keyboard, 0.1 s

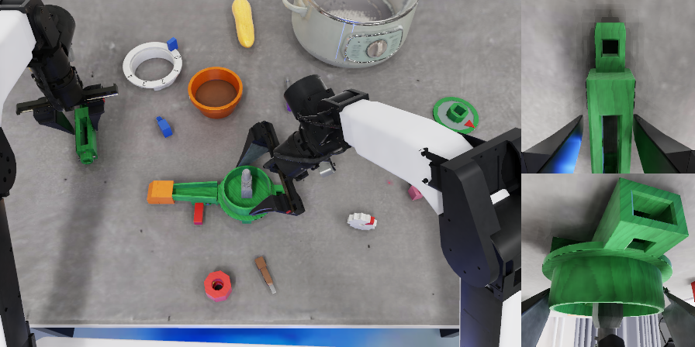R -12 660 318, -68 70 -19, 27 0 -96, 84. L -319 682 450, 2 100 -8, 97 0 25, 40. Camera 706, 1 89 46, 100 -2 0

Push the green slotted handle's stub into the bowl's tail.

R> x41 L> f1 x40
